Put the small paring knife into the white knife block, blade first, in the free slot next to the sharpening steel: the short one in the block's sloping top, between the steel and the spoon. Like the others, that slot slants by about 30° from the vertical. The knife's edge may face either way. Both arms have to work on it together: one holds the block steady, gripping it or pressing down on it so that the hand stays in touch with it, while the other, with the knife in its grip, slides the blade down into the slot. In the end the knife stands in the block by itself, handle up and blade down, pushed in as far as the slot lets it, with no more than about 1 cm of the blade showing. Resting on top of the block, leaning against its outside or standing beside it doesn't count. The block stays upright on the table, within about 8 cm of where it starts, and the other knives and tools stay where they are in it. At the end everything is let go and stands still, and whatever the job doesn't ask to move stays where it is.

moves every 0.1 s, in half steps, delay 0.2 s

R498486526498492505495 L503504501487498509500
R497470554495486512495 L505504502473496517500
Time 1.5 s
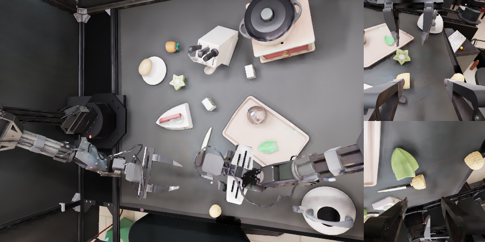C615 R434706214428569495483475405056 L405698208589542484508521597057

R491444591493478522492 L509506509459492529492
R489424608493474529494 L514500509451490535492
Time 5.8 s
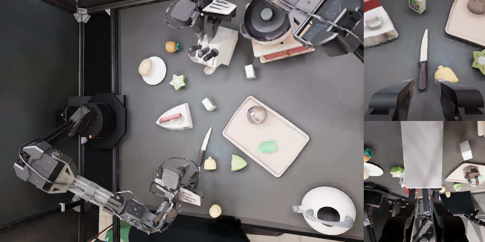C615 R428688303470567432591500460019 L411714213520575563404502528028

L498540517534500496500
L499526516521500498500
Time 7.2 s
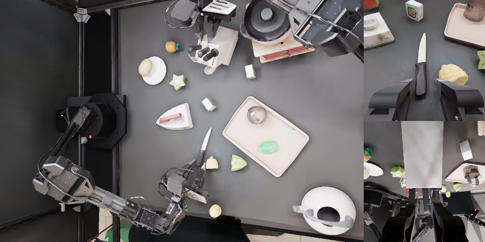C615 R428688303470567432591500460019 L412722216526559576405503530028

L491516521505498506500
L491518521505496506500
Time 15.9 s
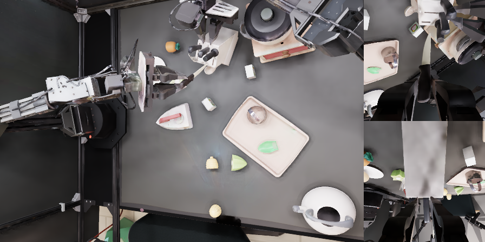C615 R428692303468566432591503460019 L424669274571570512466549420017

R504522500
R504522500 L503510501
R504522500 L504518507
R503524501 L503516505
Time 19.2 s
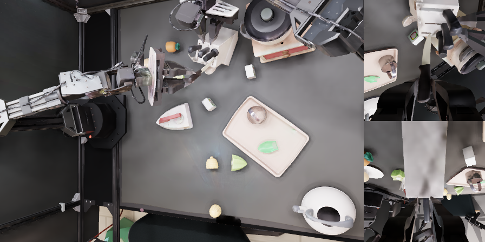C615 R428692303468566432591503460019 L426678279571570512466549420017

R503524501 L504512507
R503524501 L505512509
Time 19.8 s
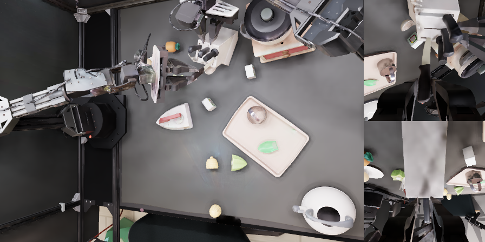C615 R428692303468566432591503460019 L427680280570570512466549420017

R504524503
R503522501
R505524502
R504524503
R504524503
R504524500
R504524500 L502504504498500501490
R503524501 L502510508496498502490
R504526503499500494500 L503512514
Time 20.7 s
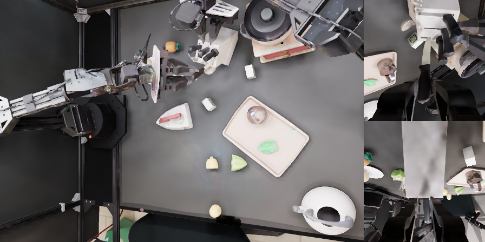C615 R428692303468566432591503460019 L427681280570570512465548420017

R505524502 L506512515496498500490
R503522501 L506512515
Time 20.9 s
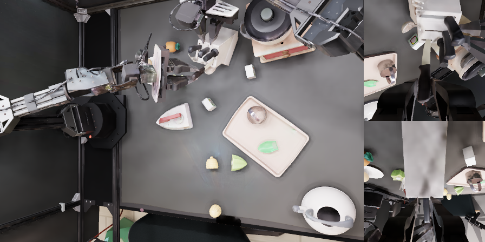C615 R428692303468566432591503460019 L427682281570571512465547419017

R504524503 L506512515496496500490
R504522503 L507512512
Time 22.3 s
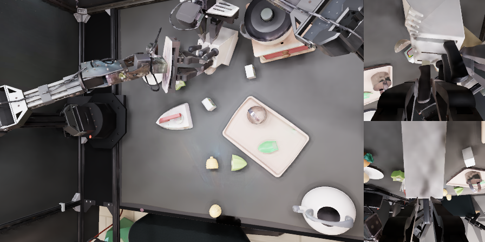C615 R428693303468567433591503459018 L429692288570571511467546418017

R501520497 L501514506
R501520497 L499514507
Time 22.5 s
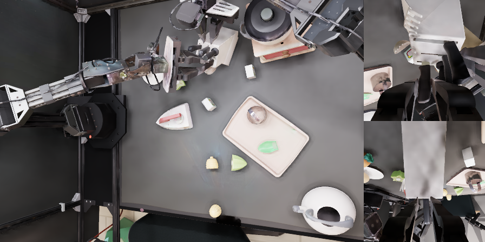C615 R428693303468567433591503459018 L430692288570571511466546418017

R501520497 L497512506
R501520497 L497512506
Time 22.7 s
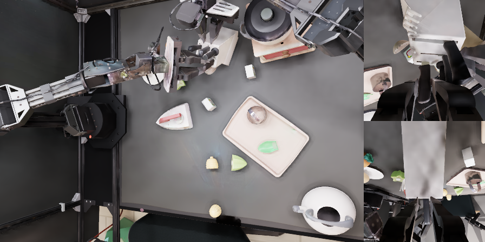C615 R428693303468567433591502459018 L430692288570570511466547418017

R501522497 L497512506
R501522497 L497512508
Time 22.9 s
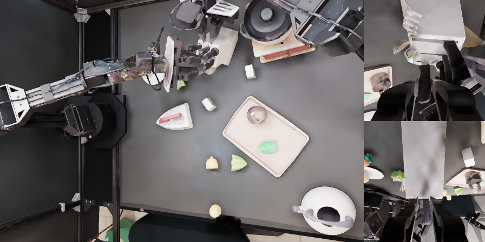C615 R428693303468567433591502459018 L430692288570570511466547418017

R501520497 L495512507
R501520497 L495512507
R501520497 L496512505
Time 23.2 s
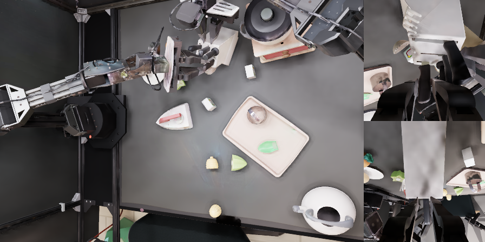C615 R428693303468567433591502459018 L430692288570570511466547418017

R501520497 L499508503497498504514
R501520497 L500502500497498504510
R501522497 L499502498497498504507
R501520497 L501498506
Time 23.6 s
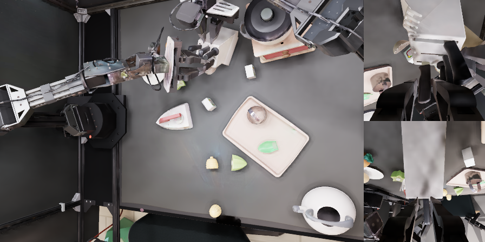C615 R428693303468567433591502459018 L430692288570571511466546418022

R501520497 L493490504
R501522497 L487482500
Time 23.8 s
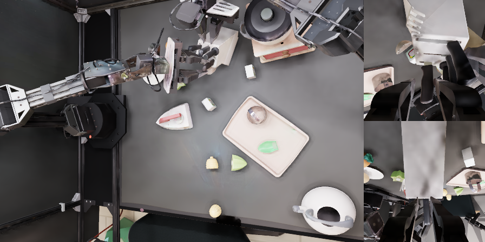C615 R428693303468567433591502459018 L430693287569571511465546418026

R501498497 L472464494
R499476498 L461448491
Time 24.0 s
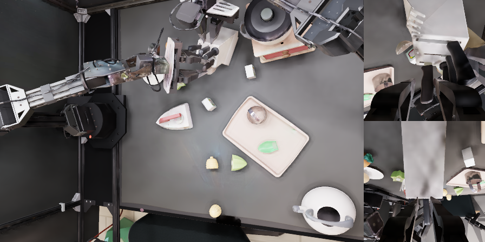C615 R428693303468567433591502459018 L430693287569572510465545418026

R504454512 L451428480
R509440522500504504500 L445416473
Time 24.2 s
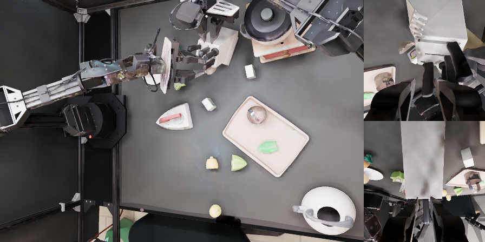C615 R428692304469567433591501459018 L427691287568572510466544417026

R508460519500504504500 L462442479
R504478512 L481470490
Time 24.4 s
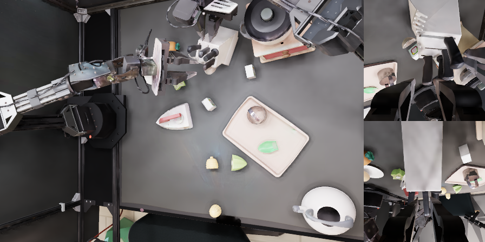C615 R429688304470568433591501459018 L423685285568572511466544417026

R499480503 L494490492
R495480496 L499492494
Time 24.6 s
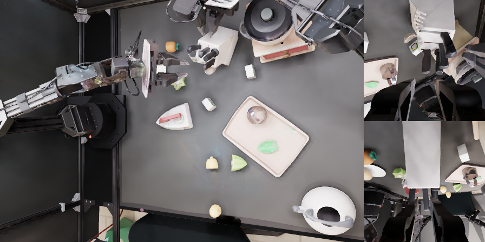C615 R430687306469568433591501458018 L420680284569572511467545417026

R495480496 L499492494
R498484496 L500494491
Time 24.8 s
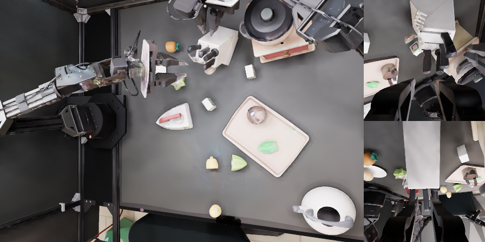C615 R430686307468568434591501458018 L419680284568572511466545417026

R498488496 L501494493
R498492496 L500496496
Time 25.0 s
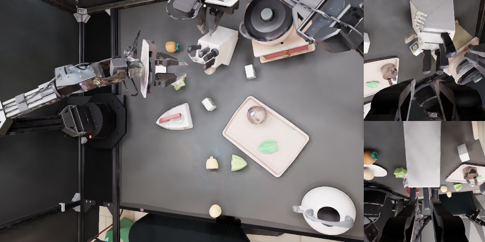C615 R430686307468567433590501457018 L419680284569572511467545417026

R499496498
hold
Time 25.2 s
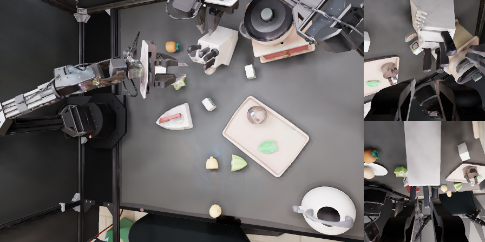C615 R430685307467567434590502457018 L419679284569572511466545417026

R498498496
hold
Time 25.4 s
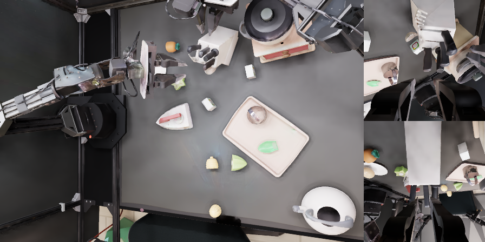C615 R430684307467567434590502457018 L419679283569572511466545417026

hold
hold
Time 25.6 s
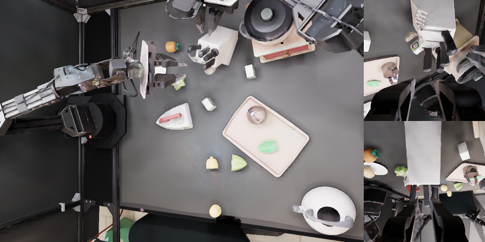C615 R430684307467567434590502457018 L419679283569572511466545417026

hold
hold
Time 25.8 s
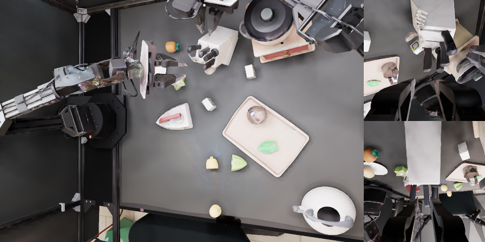C615 R430684307467567434590502457018 L419679283569572511466545417026

hold
hold
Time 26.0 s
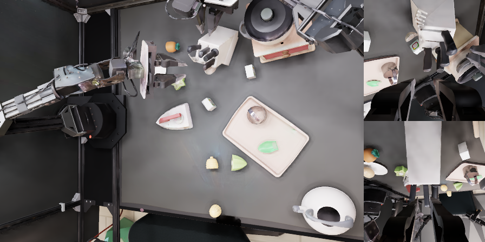C615 R430684307467567434591502458018 L419679283569572511466545417026

hold
hold
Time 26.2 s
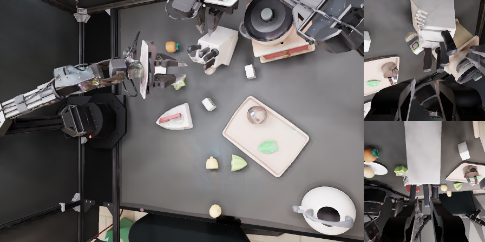C615 R430684307467567434591502458018 L419679283569572511466545417026

hold
hold
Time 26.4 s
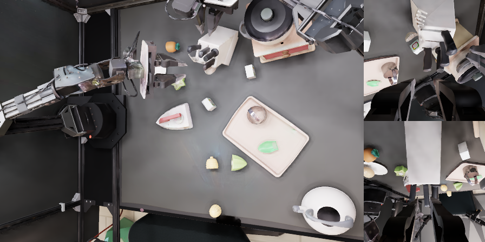C615 R430684307467567434591502458018 L419679283569572511466545417026

done
